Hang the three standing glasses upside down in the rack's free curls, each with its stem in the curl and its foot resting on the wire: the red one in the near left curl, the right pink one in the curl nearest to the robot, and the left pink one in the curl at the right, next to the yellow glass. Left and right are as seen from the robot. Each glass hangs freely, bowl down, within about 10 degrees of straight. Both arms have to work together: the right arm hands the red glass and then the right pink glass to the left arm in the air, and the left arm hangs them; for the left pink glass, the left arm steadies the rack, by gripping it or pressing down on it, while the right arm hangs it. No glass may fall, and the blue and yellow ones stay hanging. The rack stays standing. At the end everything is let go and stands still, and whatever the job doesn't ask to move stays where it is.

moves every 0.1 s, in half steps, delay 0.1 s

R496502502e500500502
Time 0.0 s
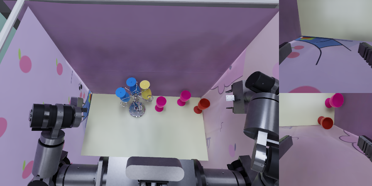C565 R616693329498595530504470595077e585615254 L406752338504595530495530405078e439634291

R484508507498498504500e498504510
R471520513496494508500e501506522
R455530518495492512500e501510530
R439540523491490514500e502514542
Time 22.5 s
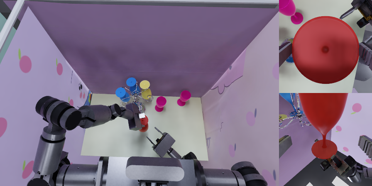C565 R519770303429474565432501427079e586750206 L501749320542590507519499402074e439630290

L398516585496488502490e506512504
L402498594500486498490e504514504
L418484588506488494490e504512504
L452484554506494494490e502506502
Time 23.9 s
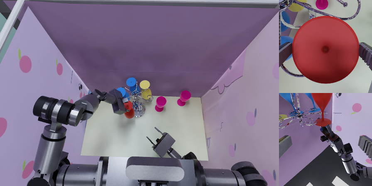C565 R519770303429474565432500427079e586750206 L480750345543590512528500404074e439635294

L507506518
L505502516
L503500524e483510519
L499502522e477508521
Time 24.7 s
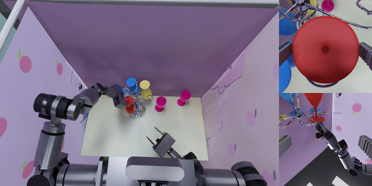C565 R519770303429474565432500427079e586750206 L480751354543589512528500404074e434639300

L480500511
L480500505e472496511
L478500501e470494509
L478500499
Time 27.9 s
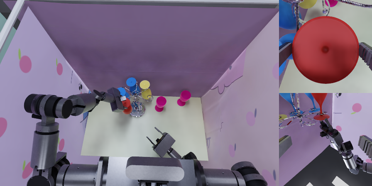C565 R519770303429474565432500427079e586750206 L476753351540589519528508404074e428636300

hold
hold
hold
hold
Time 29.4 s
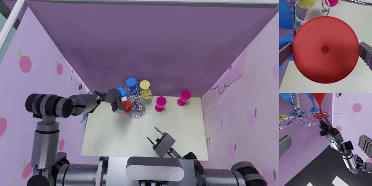C565 R519770303429474565432500427079e586750206 L476755351540589520527509404074e427637301

L500500500
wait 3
L500500500500500500514
L500500500500500500505
hold
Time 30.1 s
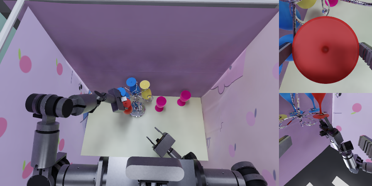C565 R519770303429474565432500427079e586750206 L476755351540589520527509404081e427637301

hold
hold
hold
hold
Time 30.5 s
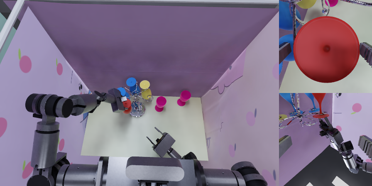C565 R519770303429474565432500427079e586750206 L476755351540589520527509404079e427636301

L498486498
L494470496
L492460496
L492454496
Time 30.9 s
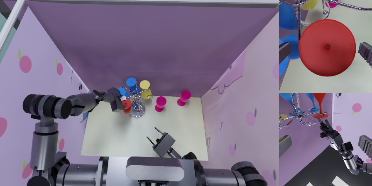C565 R519770303429474565432500427079e586750206 L475749350541589520528509404078e427633298

L494462498
L496474498
L496486498
hold
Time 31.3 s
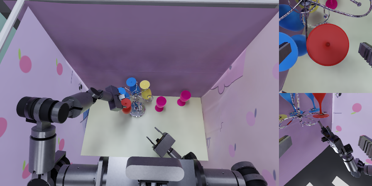C565 R519770303429474565432500427079e586750206 L474744350541589520528509404078e428629294

hold
hold
R500502502498500502500e498500500
R504502508494502504500e498500502
R511502516490502508500e500500502
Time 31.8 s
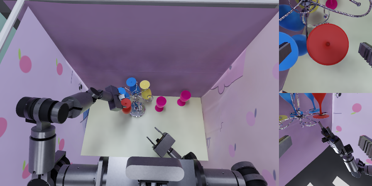C565 R519771303429475566432499426079e586750206 L474743350541589520528509404078e428629294

R515504523487504513500e498502508
R519504531483506515500e498502508
R526506539479506519500e497504512
R530508545475506525500e497504516
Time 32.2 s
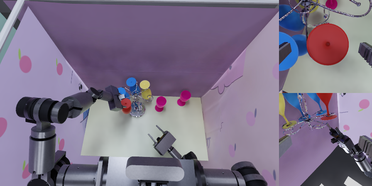C565 R523771309433475571431484429079e586751207 L474743350541589520528509404078e428629294

R534508549473508529500e497506518
R540510554471508531500e497506518
R544512556470508535500e497506520
R547512558470510539500e495506520
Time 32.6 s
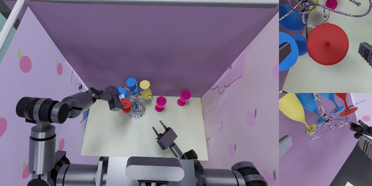C565 R532774321445478580436450442079e586752211 L474743350541589520528509404078e428629294

R551514558468512543500e495504522
R555516560468512547500e495504522
R557516560468512551500e495506524
R561518559468514553500e495504524
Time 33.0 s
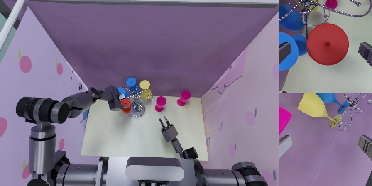C565 R544777334460482590456418464079e585753216 L474743350541589520528509404078e428629294

R560520555470514555500e495504524
R564522555473514559500e495504526
R562522549475516561500e495504526
R562524547475516563500e495502526
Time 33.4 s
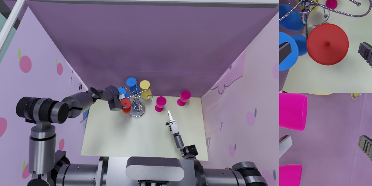C565 R556781344475488596490402485079e584754220 L474743350541589520528509404078e428629294

R560526543479516563500e495502526
R560528541481516563500e495502526
R556526538483516565500e495502524
R552526534485518563500e495500522
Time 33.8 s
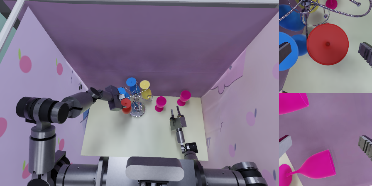C565 R570788354493497600543410500079e583754227 L474743350541589520528509404078e428629294

R551528530485518563500e495500522
R547528526487518561500e497500522
R541526522491518558500e497500522
R537526520492516556500e497500522
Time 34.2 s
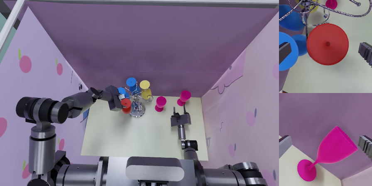C565 R581794360507507600580440499079e582754231 L474743350541589520528509404078e428629294

R533524519494516552500e497498520
R531522517494516548500e497498520
R525522513496514544500e497498516
R521520511498514538500e497498516
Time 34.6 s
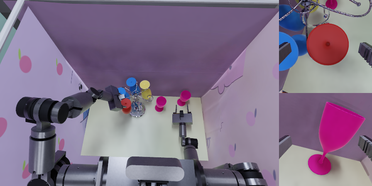C565 R587799363513514598595470491079e582754235 L474743350541589520528509404078e428629294

R516516507497512534500e497498512
R512514507497510530500e498498508
R510512506499508522500e498500508
R508508504499506516500e498500506
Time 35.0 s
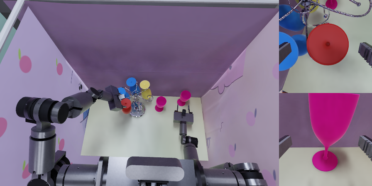C565 R590802365518520596598495482079e581754237 L474743350541589520528509404078e428629294

R504504502498502508500e498500502
Re500500502
hold
hold
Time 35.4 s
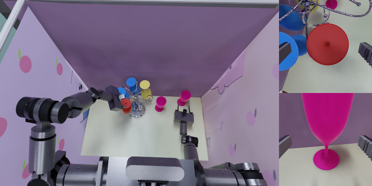C565 R591803365518521596598499481079e581754239 L474743350541589520528509404078e428629294

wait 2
R503502512
R505504524
R507504526
R505502518
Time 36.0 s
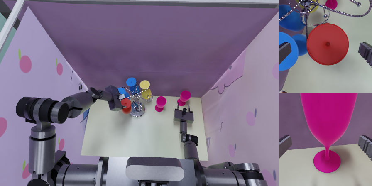C565 R591804368518522596598500481079e581754241 L474743350541589520528509404078e428629294

R505502518
R507502524
R507502528
R505502526
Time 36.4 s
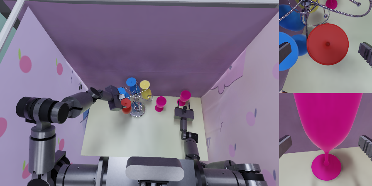C565 R593805373518522596598500481079e583754247 L474743350541589520528509404078e428629294

R505502524e521502529
R505504526e523500531
R507504526
R505504524
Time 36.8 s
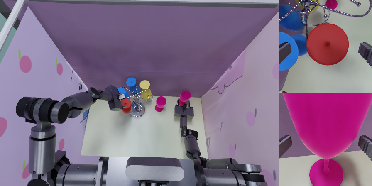C565 R593806379518522596598500481079e586754254 L474743350541589520528509404078e428629294

R507504528
R505502520
R503502512
R503502512
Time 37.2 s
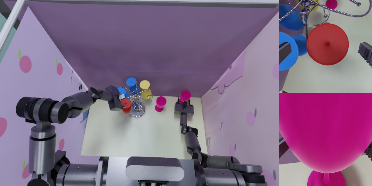C565 R594807383518522596598500481079e588752259 L474743350541589520528509404078e428629294

R502500508
hold
R500500500500502500460
R498500500500502500460
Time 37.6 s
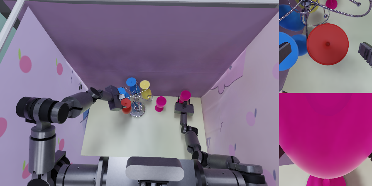C565 R596807384519522596598499481069e588752261 L474743350541589520528509404078e428629294

R500500500500500500460e510504500
R500500500500500500460e510504498
R502500500500500502460
R495482484
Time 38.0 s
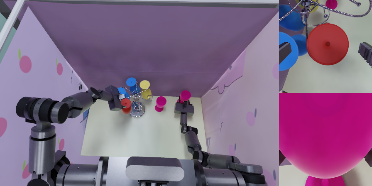C565 R595807384519522596598500481069e588753258 L474743350541589520528509404078e428629294

R495464468
R486450449
R483436437
R479438437
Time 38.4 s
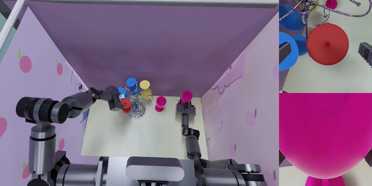C565 R595797376520521596598498480069e585754247 L474743350541589520528509404078e428629294

R479442441
R480454455
R483470469
R485486485
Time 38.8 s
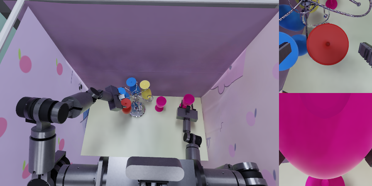C565 R593786365520522596598498480069e580754232 L474743350541589520528509404078e428629294

R486496497
R486496501
R488496501
R488498501
R486498501
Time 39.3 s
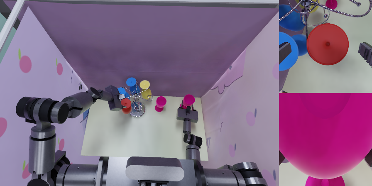C565 R593784364520521596598499480069e580753230 L474743350541589520528509404078e428629294

R492498500
R496498500
hold
hold
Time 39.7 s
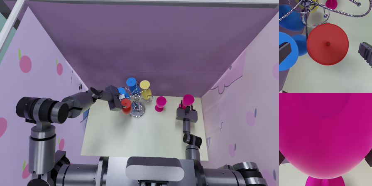C565 R592784364519521596598500481069e580753230 L474743350541589520528509404078e428629294

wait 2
R498500500500500498490e498498500
R496500500500498492490e498500500
R494496500501496484490e500500498
R490494498501494476490e500500498
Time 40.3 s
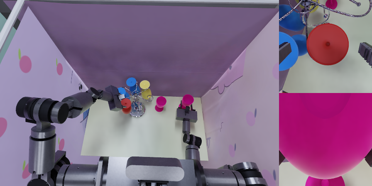C565 R591784364519520596598494482069e580753229 L474743350541589520528509404078e428629294

R486494497501492470490e500500496
R482492497500490464490e502500496
R478490497500488458490e502500494
R472486495502486452490e502500494
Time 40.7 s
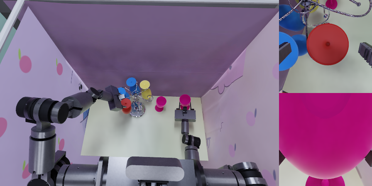C565 R587782364516515598594467490069e580753228 L474743350541589520528509404078e428629294

R466486493504486446490e502500494
R462486492504486444490e502500494
R458484492505484442490e502500492
R449484488507482436490e502500492
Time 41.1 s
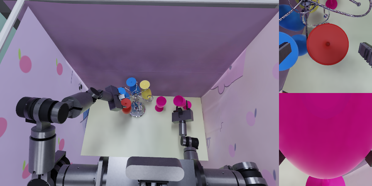C565 R579778362509507599572431498069e580753227 L474743350541589520528509404078e428629294

R445484486509482434490e502500492
R439484483511482433490e502500492
R435484479513482431490e502500490
R429484475517482431490e504500490
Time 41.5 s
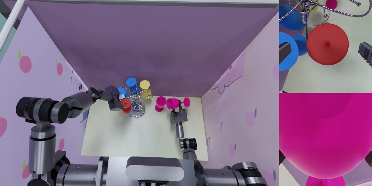C565 R566775359496498600527404499069e581753225 L474743350541589520528509404078e428629294

R427488471519482431490e504500492
R424488465521480431490e502500490
R422490461523480433490e502498490
R418492458525482435490e502500490
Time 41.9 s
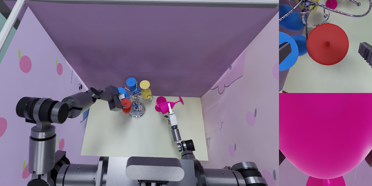C565 R552773353480490597482403486069e581753223 L474743350541589520528509404078e428629294

R420494453527482439490e504500492
R420496449529482441490e504500492
R426498447530482445490e502500492
R428500445530482449490e502498492
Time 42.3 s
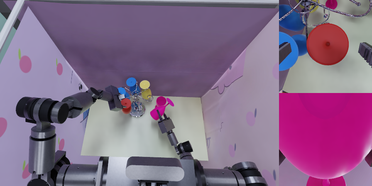C565 R532772341458484589440431459069e582753221 L474743350541589520528509404078e428629294

R429502443532484453490e502500492
R438502445530484459490e502500494
R442504445530484463490e502500492
R446504444528486465490e502500494
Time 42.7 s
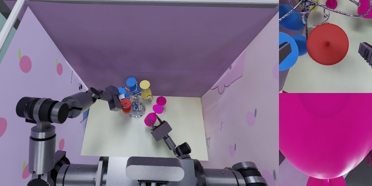C565 R520772330443481580429461441069e583753220 L474743350541589520528509404078e428629294

R454504448527488471490e502500492
R462504456523488477490e502500496
R468504463519490481490e502500496
R475502469515494483490e500500496
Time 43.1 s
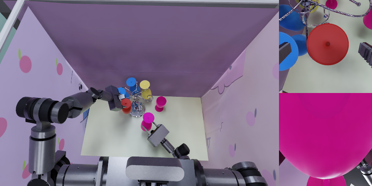C565 R511773320432480571430489430069e583753218 L474743350541589520528509404078e428629294

R483502477512496489490e500498496
R491502486508496494490e500500500
R496500494e500500500
hold
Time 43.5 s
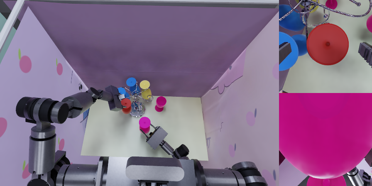C565 R507774316428480567432499427069e583753218 L474743350541589520528509404078e428629294

hold
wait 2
L523500481498504500500e506498498
L573498435494512498500e519494487
L619494383490522496500e533490477
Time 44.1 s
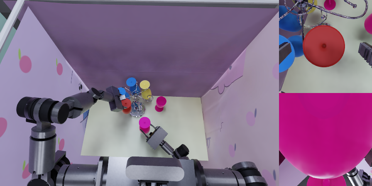C565 R507773316428480566432499426069e583753218 L478743346541589518526507404078e429629293

L632492354490528496500e537488472
L616490355492528498500e535490472
L574492401496518498500e523494481
L528496463498506498500e508498492
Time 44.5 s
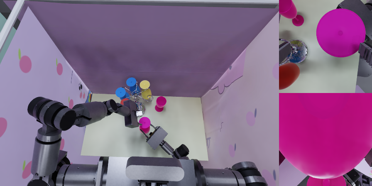C565 R507773315428480566432499426069e583753218 L505742315545589503506500400078e436627288

L504500494
hold
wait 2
L506514502e506512510
L520544501e511534532
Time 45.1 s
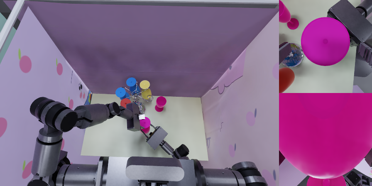C565 R507773315428480566432499426069e583753218 L506742315546589503507500400078e437628289

L522550499e512540538
L512526495e507522518
L502506498
L500500500
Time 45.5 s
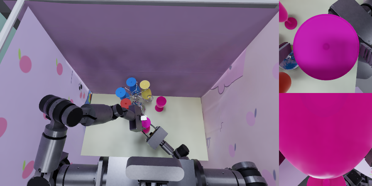C565 R507774316428480567432499427069e583753218 L508749315545589502507499400078e439632293

hold
hold
L502502500e502502500
L506504498e504504502
L506504498e504504502
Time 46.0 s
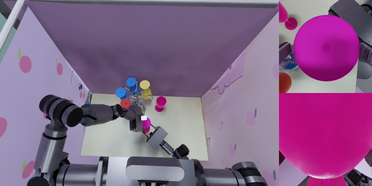C565 R507774316428480567432499427069e583753218 L508749315545589503507500400078e439633293

L504502498e502502502
hold
hold
hold
